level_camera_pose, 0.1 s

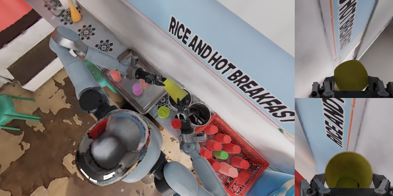R 170 759 176, -22 -37 90, 48 77 43, 79. L 98 759 254, 82 -36 -45, -56 -64 -52, 57. Camera 1142, -1 98 22, 100 1 0
R543690294478463590548577543079 L524690313582464455444436448057

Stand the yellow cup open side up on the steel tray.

R543690294478463590547577543071 L524690313582464455444436448049
